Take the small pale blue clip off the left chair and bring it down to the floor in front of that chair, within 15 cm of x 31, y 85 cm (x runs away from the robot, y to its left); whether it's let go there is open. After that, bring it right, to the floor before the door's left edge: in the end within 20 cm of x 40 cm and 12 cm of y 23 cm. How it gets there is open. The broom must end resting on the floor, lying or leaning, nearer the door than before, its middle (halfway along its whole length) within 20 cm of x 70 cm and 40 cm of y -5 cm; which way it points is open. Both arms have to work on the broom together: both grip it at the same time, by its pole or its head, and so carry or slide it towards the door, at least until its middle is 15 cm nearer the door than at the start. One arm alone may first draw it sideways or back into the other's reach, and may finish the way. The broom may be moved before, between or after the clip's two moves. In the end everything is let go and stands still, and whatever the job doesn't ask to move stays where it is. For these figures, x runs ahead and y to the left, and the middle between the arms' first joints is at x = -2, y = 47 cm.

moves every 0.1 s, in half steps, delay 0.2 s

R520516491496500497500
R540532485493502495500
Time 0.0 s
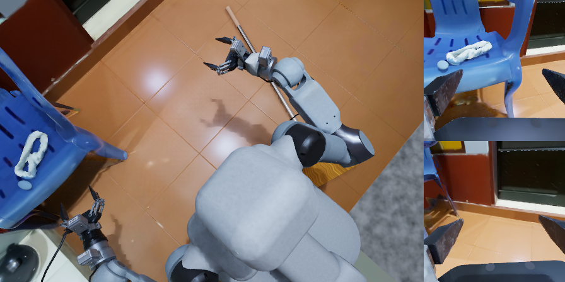C580 R497725369413528541542500591102e624732275 L391723242445524580583501556102e500735132

R568552479491504491495e547436440
R586564469487504489495e555416429
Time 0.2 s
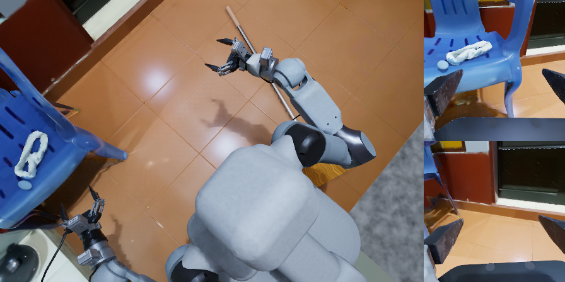C580 R499727368413530540542501591101e625731273 L391723242445524580583501556102e500735132

R601582463484504484494
R603580464484504484500
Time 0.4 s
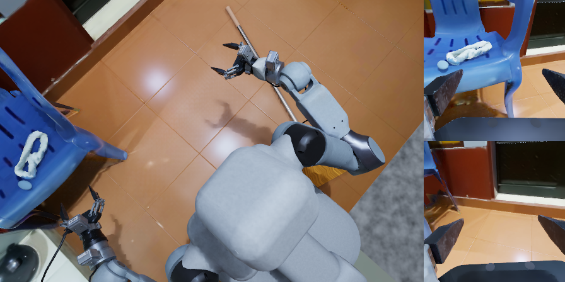C580 R506732365414533540543503590099e629725267 L391723242445524580583501556102e500735132

R607580467484506484495
R605580468484506484500e521420438
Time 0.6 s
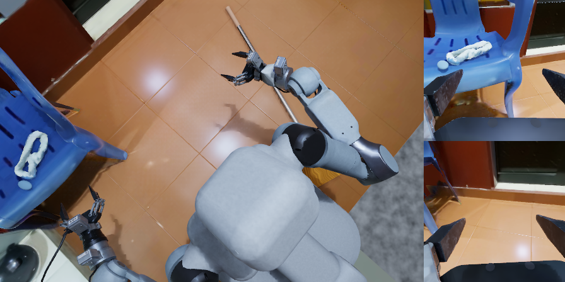C580 R516740361417540538544506590096e633717258 L391723242445524580583501556102e500735132

R607580467484508484494e518420449
R608582464485508481500
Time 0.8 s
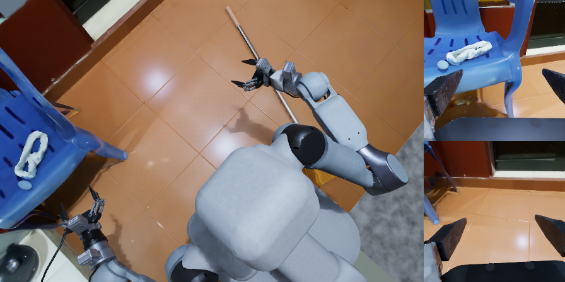C580 R526748357419546537546508589093e635710251 L391723242445524580583501556102e500735132

R608582464485508481494
R603578464485508481500
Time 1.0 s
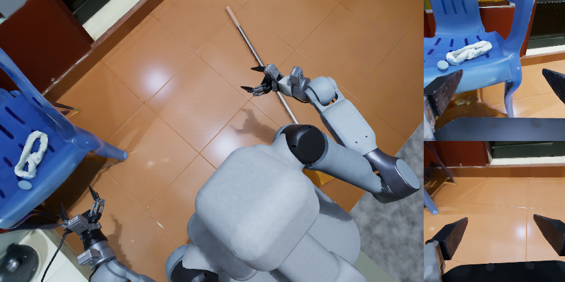C580 R536756354423553537548510587090e636703246 L391723242445524580583501556102e500735132

R606578465485508481495
R604578462485508481500e508442485
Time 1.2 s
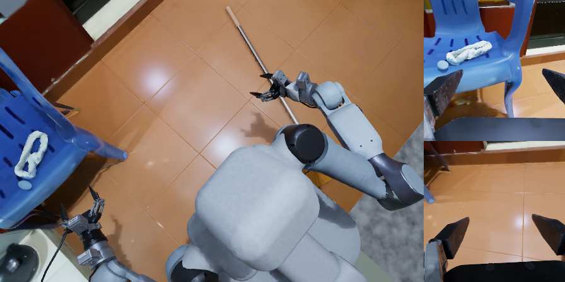C580 R547764350428560536551511585087e636697242 L391723242445524580583501556102e500735132

R606582461484512479495e508444489
R605582459484512479500
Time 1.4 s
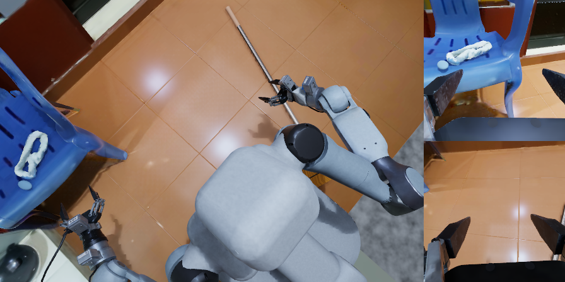C580 R557771347433566534554511583084e637692239 L391723242445524580583501556102e500735132

R603578460486512478495
R606578461486514478500
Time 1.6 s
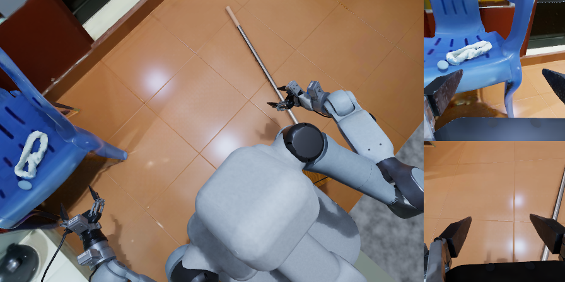C580 R568780343439572533558512581082e637687238 L391723242445524580583501556102e500735132

R605578459486516478494e506468506
R605580459485516476500e509470513
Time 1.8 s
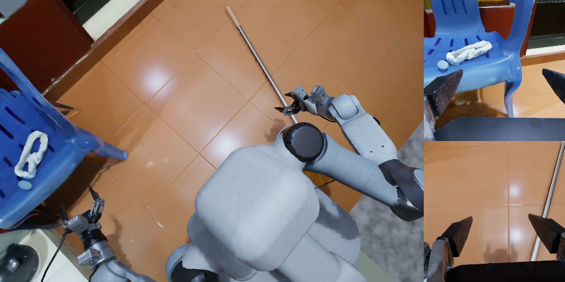C580 R578787339447578532562510578079e637684237 L391723242445524580583501556102e500735132

R600580453482514476494
R599580451485516476500
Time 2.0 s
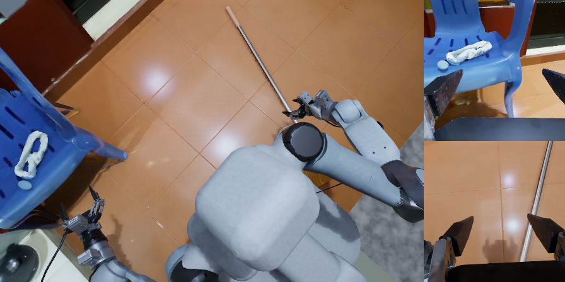C580 R589795336455584531567509573076e638682237 L391723242445524580583501556102e500735132

R593582445485518476495
R587584439485520476500e503504505
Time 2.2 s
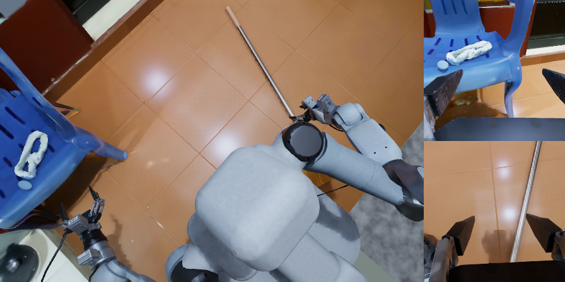C580 R599803331464589528572507569072e638681238 L391723242445524580583501556102e500735132

R578582435485520476495e503506510
R575584425484518475500
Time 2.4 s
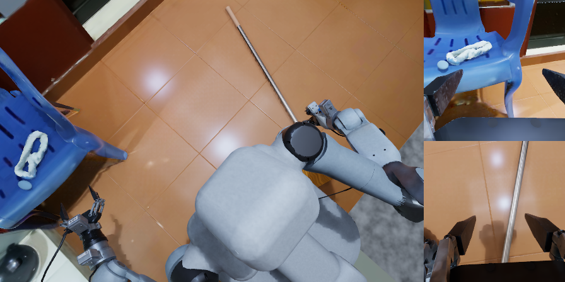C580 R609812326475593526577503564070e638681238 L391723242445524580583501556102e500735132

R562580421485518476495
R551578418486520478500e496526502
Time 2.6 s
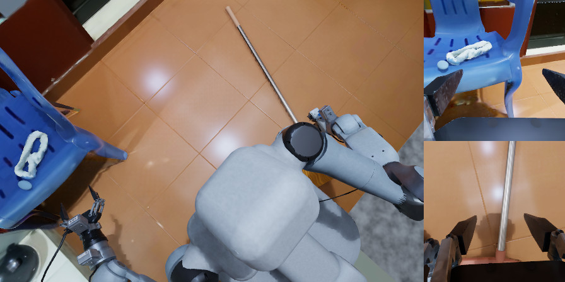C580 R617820319485596523581499558067e638682238 L391723242445524580583501556102e500735132

R533562432489516483500e504514511
R522548440489510488500
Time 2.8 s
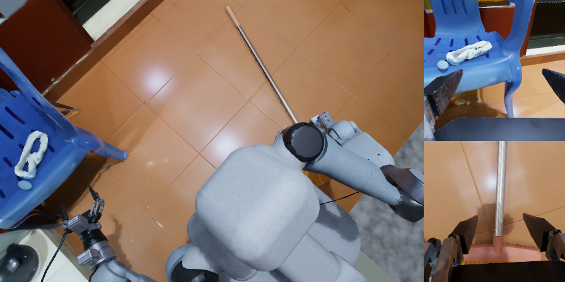C580 R624828311495598519585494552065e637685237 L391723242445524580583501556102e500735132

R511524469494504494500
R501508488e503500505
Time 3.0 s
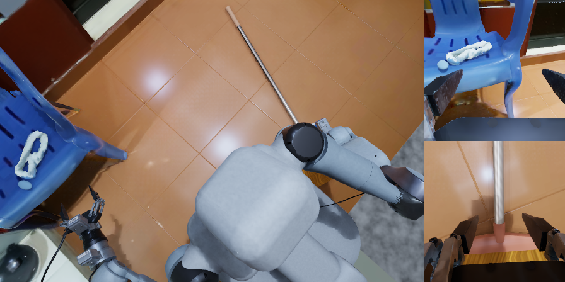C580 R627834305502599515587491548063e637687238 L391723242445524580583501556102e500735132

hold
hold
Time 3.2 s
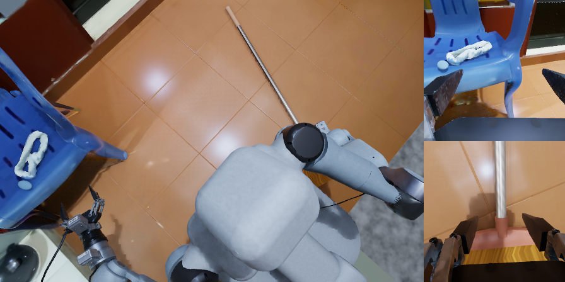C580 R628836302503599513588491547063e637688238 L391723242445524580583501556102e500735132

hold
hold
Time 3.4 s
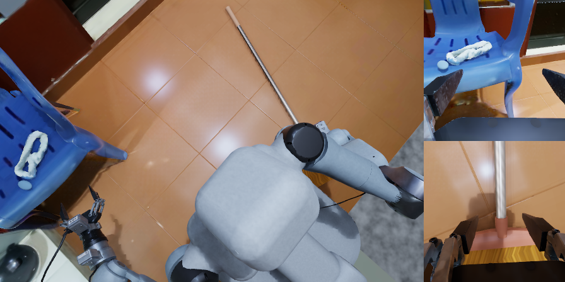C580 R628836302504599513588491547063e638688239 L391723242445524580583501556102e500735132

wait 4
R506526503500502500494
R512552505497504499494
R510564506497502499487e507544542
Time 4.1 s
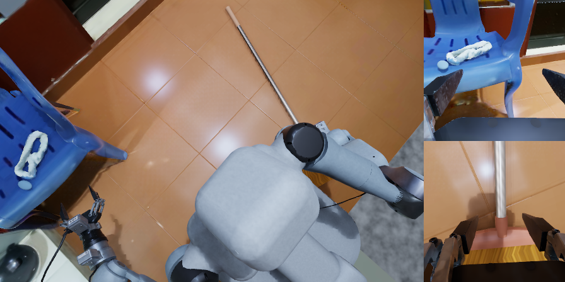C580 R628837302504599513588490547063e638689239 L391723242445524580583501556102e500735132

R507564508499502498490e507542546
R506550503499500498490
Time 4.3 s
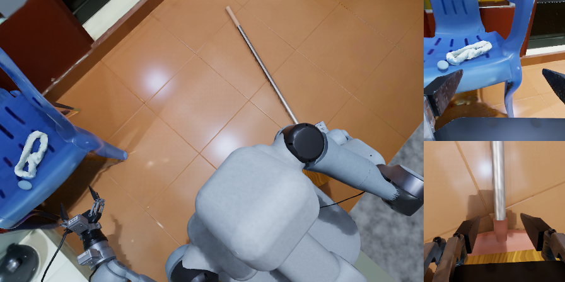C580 R629843303504599512588491546057e638693242 L391723242445524580583501556102e500735132

R503538501498500501495
R503524501498500501495
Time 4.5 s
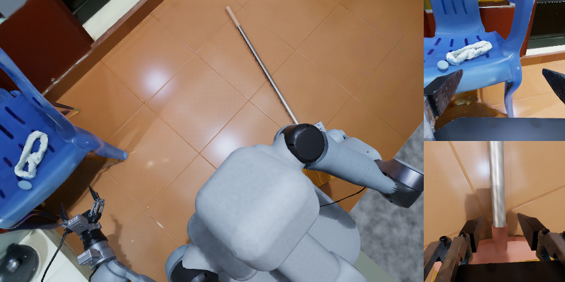C580 R630848304505599512588490546049e638696246 L391723242445524580583501556102e500735132

R501516502
R498510501500500500460
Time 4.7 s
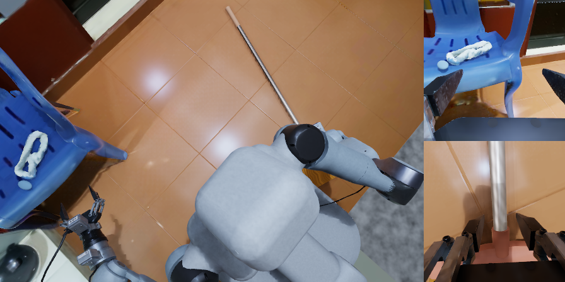C580 R631852304505599512588490546046e638699247 L391723242445524580583501556102e500735132

R496504502500500500460e507496517
R498502501500500500468e507494517
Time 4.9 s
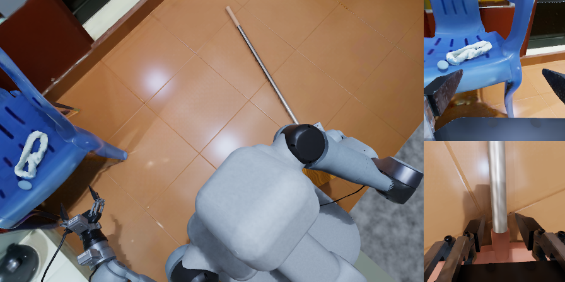C580 R631853304505599511588491546038e638700248 L391723242445524580583501556102e500735132

R500500500500500500479
R500500500500500500479
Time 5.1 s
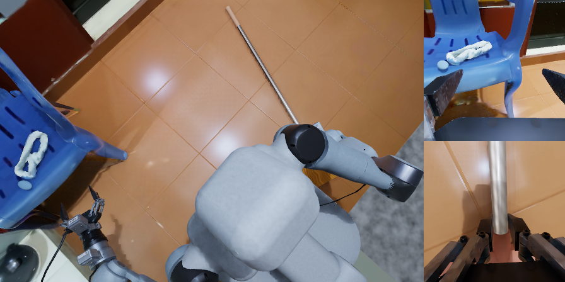C580 R630853304505599512588490546021e639700249 L391723242445524580583501556102e500735132

R500500500500500500479
hold
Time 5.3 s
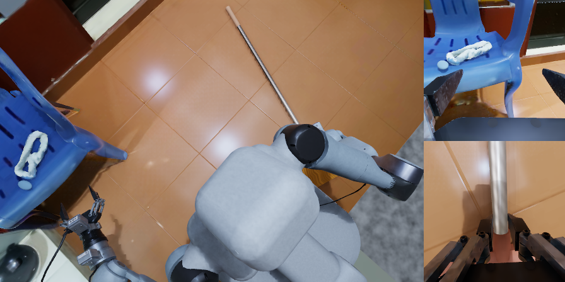C580 R630853304505599512588490546021e639699250 L391723242445524580583501556102e500735132

hold
R506500506 L511514512496506502500
R511498512 L523530522493514504500
R528496526500496500490 L539554538487524505500e473454455
R544494540502492499490 L547570545483528507500e458448452
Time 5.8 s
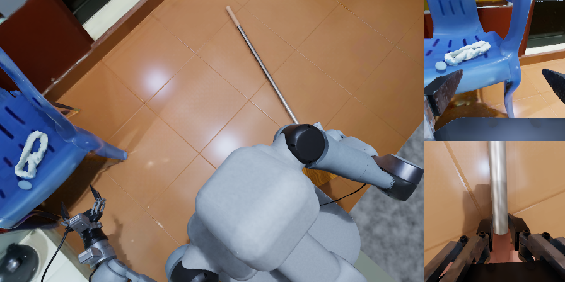C580 R631853304504599511588491546021e639699251 L392724243448524582585504553102e499734131

R560490552502490499490 L557582551481532506493
R567488552501488497490 L560586556481534506493
